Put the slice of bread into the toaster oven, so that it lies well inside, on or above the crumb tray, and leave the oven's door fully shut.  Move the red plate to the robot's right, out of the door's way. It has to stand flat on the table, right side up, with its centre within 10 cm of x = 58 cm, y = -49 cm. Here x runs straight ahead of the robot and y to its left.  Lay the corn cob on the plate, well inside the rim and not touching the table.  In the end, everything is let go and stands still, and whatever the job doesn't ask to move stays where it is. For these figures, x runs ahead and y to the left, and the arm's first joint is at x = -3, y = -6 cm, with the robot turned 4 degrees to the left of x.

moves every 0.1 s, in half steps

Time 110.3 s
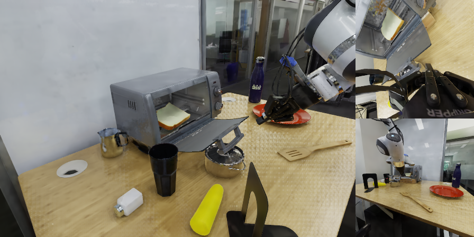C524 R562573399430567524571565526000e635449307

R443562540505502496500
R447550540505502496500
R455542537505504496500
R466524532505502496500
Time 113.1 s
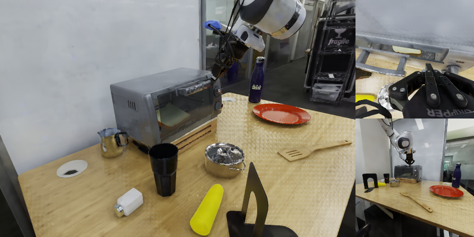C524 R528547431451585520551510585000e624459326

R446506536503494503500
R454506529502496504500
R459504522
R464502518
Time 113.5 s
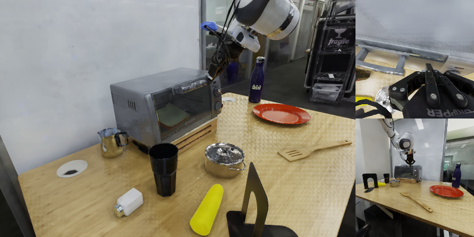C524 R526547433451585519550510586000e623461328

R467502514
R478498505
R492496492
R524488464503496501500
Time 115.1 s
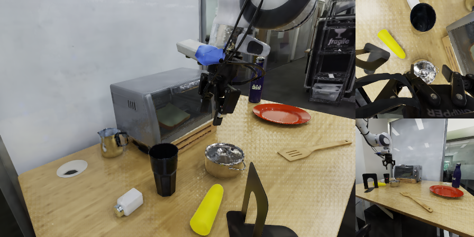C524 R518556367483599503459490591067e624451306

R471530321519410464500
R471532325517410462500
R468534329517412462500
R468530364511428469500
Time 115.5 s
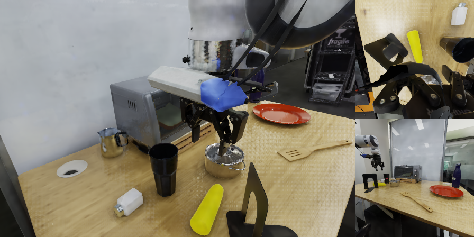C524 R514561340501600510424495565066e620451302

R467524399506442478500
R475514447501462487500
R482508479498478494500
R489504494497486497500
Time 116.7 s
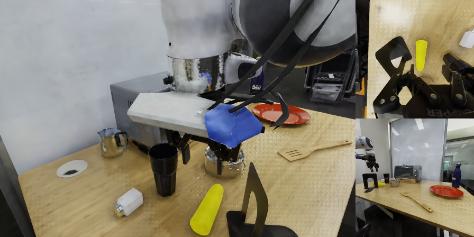C524 R510563330507599513412500547066e615453302

hold
hold
hold
hold
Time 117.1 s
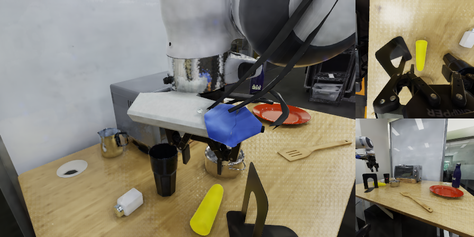C524 R510563331507599513412500548066e615454303

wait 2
R503516501497500499500
R505532507496500495500
R510574518493502490500
R512608528492502486500
R512628534491502484500
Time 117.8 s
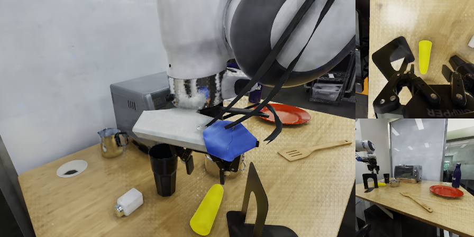C524 R513572332512599509413507548066e612456306

R508634538492502486500
R501620532497500493500
R495604524
R494586516
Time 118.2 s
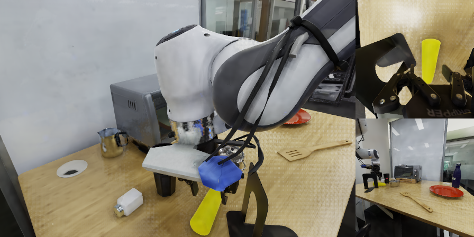C524 R516590336519598504414515549066e604463314

R496576511
R497558508506500504500
R498548505506502504500
R496530506506502504460
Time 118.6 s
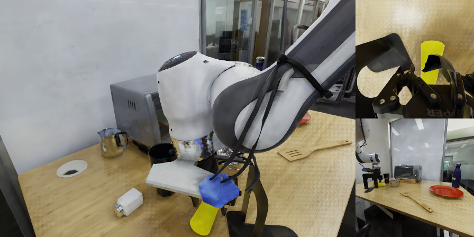C524 R516599336519598503414516548065e601467317

R496518506509500505460
R493508505509500505460
R493506505509500505460
R493504505509500505460
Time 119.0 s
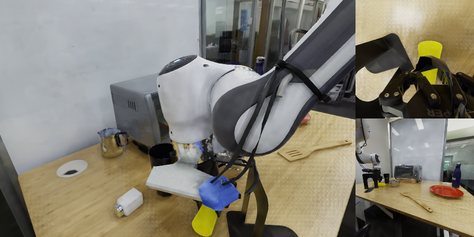C524 R516599336519598503414515548040e601467317

R495506504507500506460
R497506503506500504460
R500506504506500504460
R503506503
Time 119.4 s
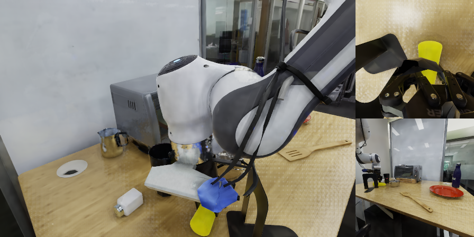C524 R515599337518598505413513548040e601467317

R503506503
R506506499
R506506499
R506492499
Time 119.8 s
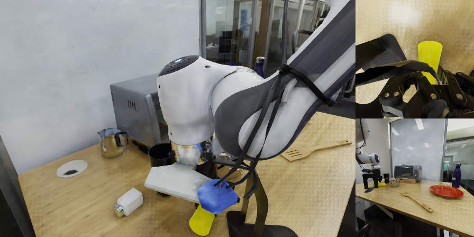C524 R515599337517598506413512548040e601467316

R506478499
R504438498
R503400497
R499356494
R498328486
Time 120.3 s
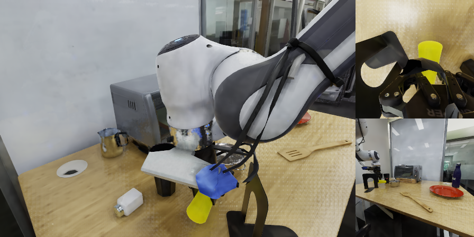C524 R513589339515598509414509549039e604463313

R498344481494500496490
R502372480493498494490
R507422480491498495490
R507460482491498493490
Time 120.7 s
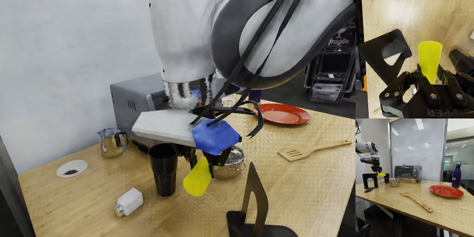C524 R512572338515598510414508550039e609458308

R507482482491498493490
R507488482489498494490
R506488482489498496490
R506488482489498496490
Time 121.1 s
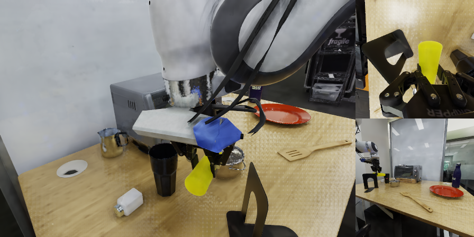C524 R513571337516598509414510550039e610458308

R503488488492498497490
R501490493
R501494497
hold
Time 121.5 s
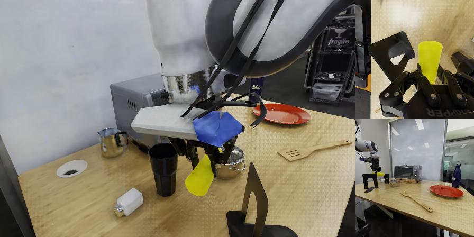C524 R513570336517598506413512549039e610458308

hold
hold
hold
hold
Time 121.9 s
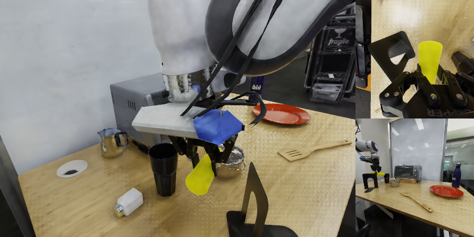C524 R513570336517598506414512549039e610457308

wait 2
R511498515500502500490
R523496529502506499490
R552488567502514499490
R579482599503520501490
R604474625503524503490
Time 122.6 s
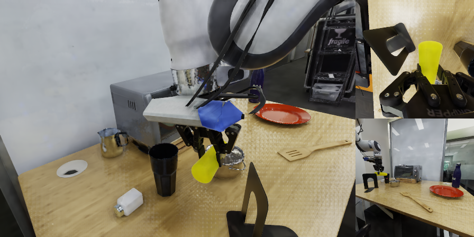C524 R519569346518598504417513555039e612457309

R617470635505526502490
R619468636506526504490
R617470631506528504490
R613472628506528504490
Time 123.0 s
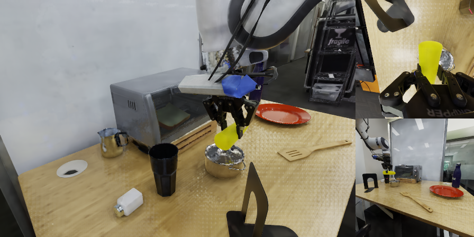C524 R536564369519598503426512567039e619454310

R611472627506528504490
R609474627506526504490
R607474628506526504490
R605472629506526504490
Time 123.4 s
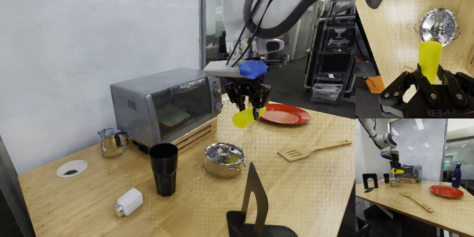C524 R554561389519598502437510577039e624453312

R601470633505528507490
R598470637505528507490
R595470640504528505490
R594480643503526503490
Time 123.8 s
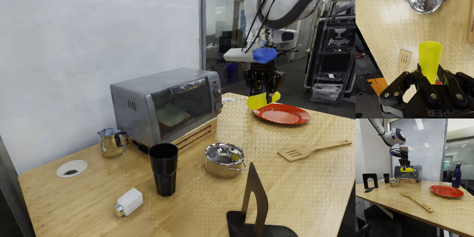C524 R571556409517599503449506586039e628453316

R589490642503528501490
R587510643503528501490
R587524643503528501490
R587546641503530501490
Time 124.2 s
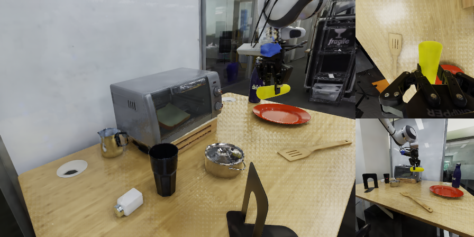C524 R587556428516599502462504592039e629457324

R585560642503530501490
R583576643503530501490
R582586646503530501490
R581592648505532502490
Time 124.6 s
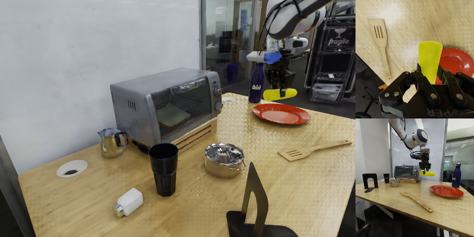C524 R602566446515599499477505597039e629466337

R580594651507532501490
R579592653509532501490
R579592653509532501490
R567588637509530501490
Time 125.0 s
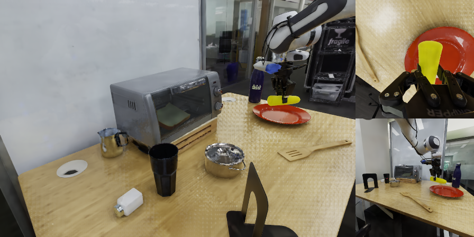C524 R616579464513599498491503600039e630481351

R558586621508526499490
R536580589506520498490
R518574566505514496490
R502568545503510497490
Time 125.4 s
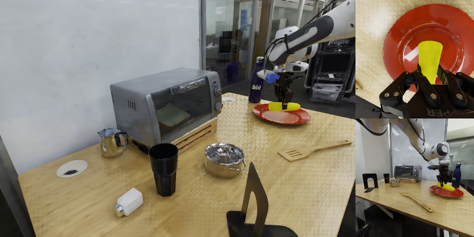C524 R623591475512599498500502600039e632496360

R496562530503506497490
R494548522503504497490
R496534517505504496490
R496520517505504496540
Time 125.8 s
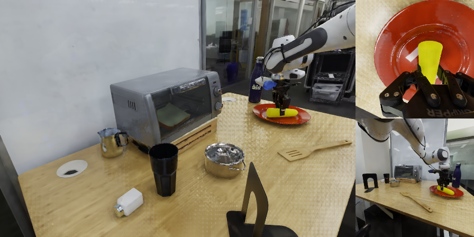C524 R623598476512599497501503600039e632503363

R496510517505504496540
R498510516505504496540
R498510516505504496540
R499496513505502496533
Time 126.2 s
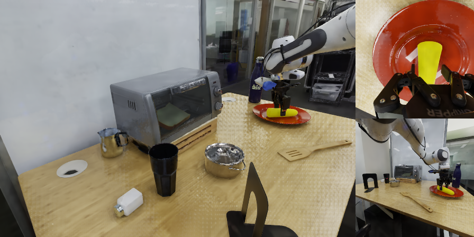C524 R623599477512599497501502600068e632504363

R499484513505502496524
R499456509505502496515
R500430504503502497506
R500400485
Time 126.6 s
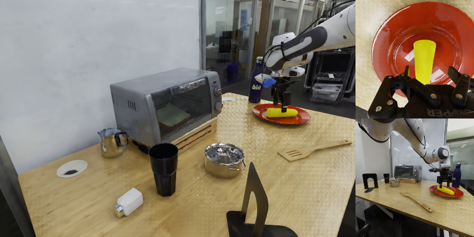C524 R623594479512599500502500600088e632502362

R502374469
R503362451
R506360437
R508390433
